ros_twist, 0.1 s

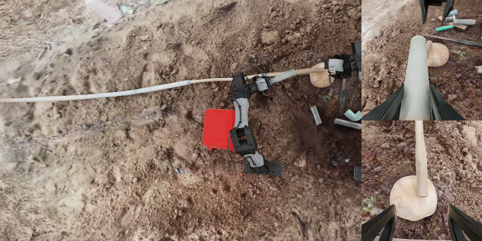R 499 -61 152, 13 69 -71, 98 2 19, 65. L 440 203 201, 42 -81 -41, -91 -35 -24, 31. Camera 23 -21 1811, 12 40 -91, 6 -91 -40

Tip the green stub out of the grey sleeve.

right_twist: {linear: {x: 0.000, y: 0.000, z: 0.000}, angular: {x: 0.00, y: 0.00, z: 0.00}}
right_gripper: {position: 0.066}
left_twist: {linear: {x: -0.142, y: 0.158, z: 0.103}, angular: {x: -0.06, y: 0.08, z: 1.00}}
left_gripper: {position: 0.000}
